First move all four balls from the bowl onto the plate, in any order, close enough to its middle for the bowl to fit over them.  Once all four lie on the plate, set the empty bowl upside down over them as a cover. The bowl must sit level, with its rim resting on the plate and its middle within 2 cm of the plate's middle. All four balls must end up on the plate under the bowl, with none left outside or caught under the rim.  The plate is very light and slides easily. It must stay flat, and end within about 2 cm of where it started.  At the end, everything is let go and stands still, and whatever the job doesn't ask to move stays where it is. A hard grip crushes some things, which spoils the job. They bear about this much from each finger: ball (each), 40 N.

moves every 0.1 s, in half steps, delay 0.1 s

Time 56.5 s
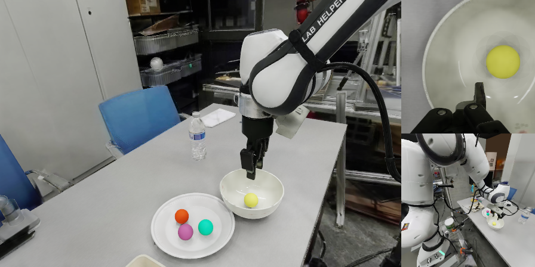C527 R529602382499600500445500417051e598465317

R490598502
R488586501
R488572503
R485562504
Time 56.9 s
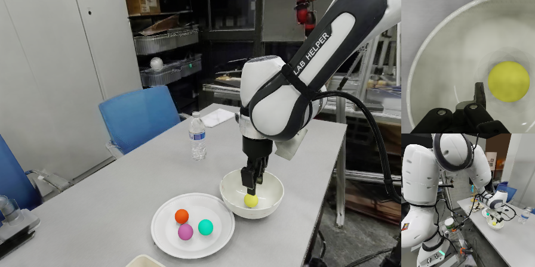C527 R530613381500600500445500417051e593469321

R484550506
R484544506
R484540506
R484538506
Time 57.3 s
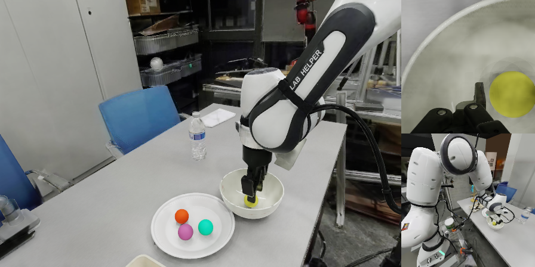C527 R530619381500600500445500417051e591472324

R484536506
R485536504
R485536504
R485530504
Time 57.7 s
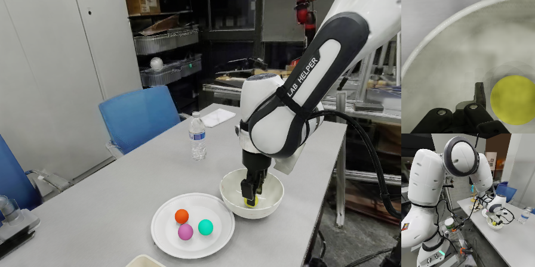C527 R530621381500600500445500417051e589474325

R485524504
R485520504
R485516504
R488516503
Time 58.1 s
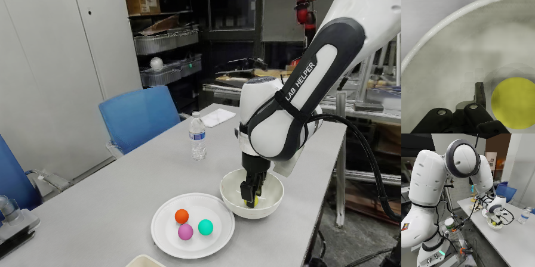C527 R529623382500600500445500416051e589475326

R491512500
R496508500
hold
hold
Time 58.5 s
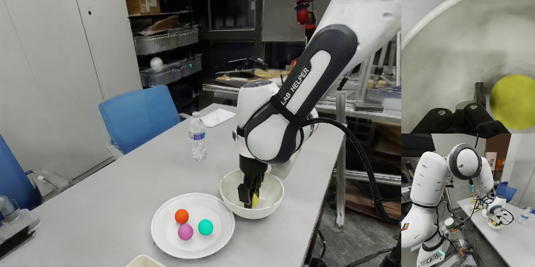C527 R528625382500600500445500416051e587477327

R501496498
R501496498
R501496498
R501496498
R501496498
R501496498
R501496498
R503496499
R503496499
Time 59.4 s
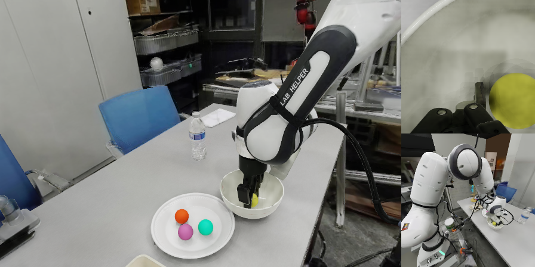C527 R528625382500600500445500416051e587477327

R503496499
R503496499
R503496499
R503496499
R505498498
R505500498
R505500498
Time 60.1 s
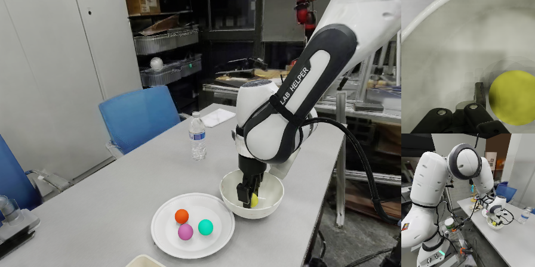C527 R527625382499600500445500417051e587477327

R505500498
R505500498499500497467
R505500498499500497467
R503500497499500497471
R503500497498500499481
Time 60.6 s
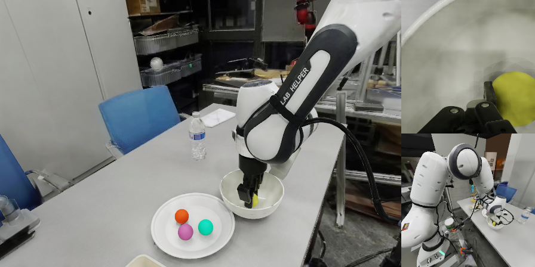C527 R528625382500600500445500417036e587477327

R503500497498500499482
R503498499498500499482
hold
hold
hold
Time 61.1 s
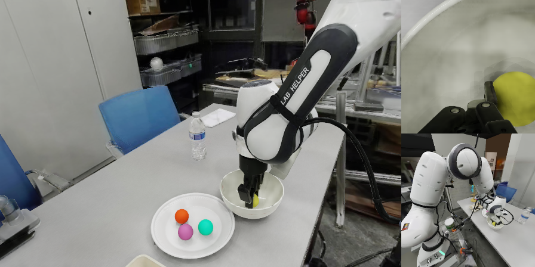C527 R528625382500600500445500417036e587476326

hold
R499474502
R499446502
R499404502
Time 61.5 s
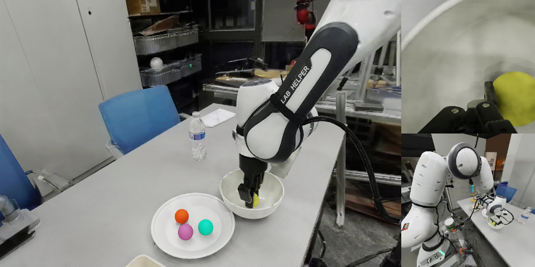C527 R528623382501600499445500417036e589474325

R500370500
R499350497
R501344494
R474388484
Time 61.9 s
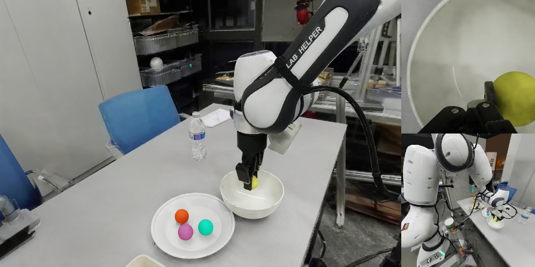C527 R527603383501600499445500417036e594467319

R447432476
R433476474
R415508475
R403524481
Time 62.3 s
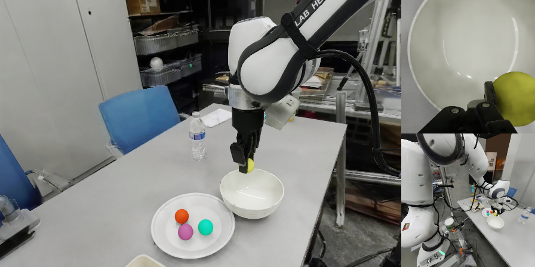C527 R521592378500600499445499417036e597464315

R394534487
R413536498
R412538500
R408540500
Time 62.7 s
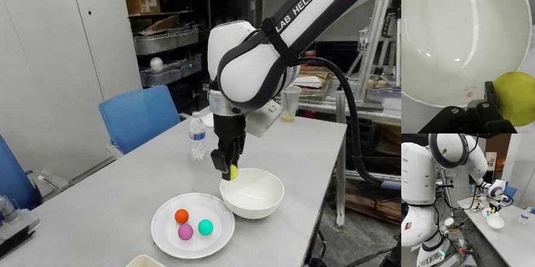C527 R511594374499600499445499417036e593466315

R396540497
R414536501
R424558503
R435578508
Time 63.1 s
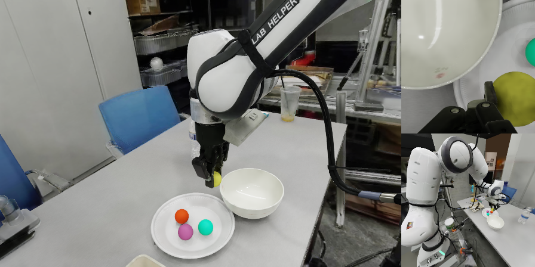C527 R499598371499600498445498417036e586472317

R438592507
R447604511
R456604515
R463596519505500502490
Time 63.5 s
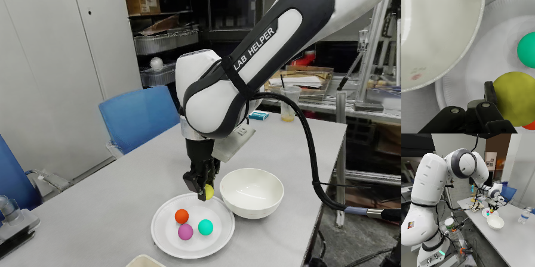C527 R495609370501600497444498417036e580478320

R469584519507500503490
R472568518507500503490
R474558519507498503490
R475550517507498503490
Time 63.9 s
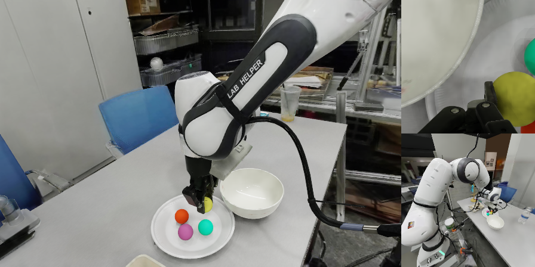C527 R494617370502600497444498417036e576483322

R475546517507498503490
R476544515507498503490
R476542515507498503490
R476542515505498502490
